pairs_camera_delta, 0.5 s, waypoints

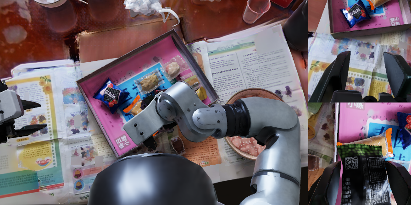R -4 34 625, -29 23 93, -58 -82 2, 52. L -246 30 566, 63 -5 77, 34 91 -22, 41. Camera 713, 0 -21 -98

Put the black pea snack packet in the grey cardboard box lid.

R: position x=-25 y=-72 z=+16 rotation rx=-7.7 ry=-3.1 rz=+41.0 grip=-5 | L: position x=+1 y=+0 z=+0 rotation rx=-0.2 ry=-0.7 rz=-0.1 grip=-1
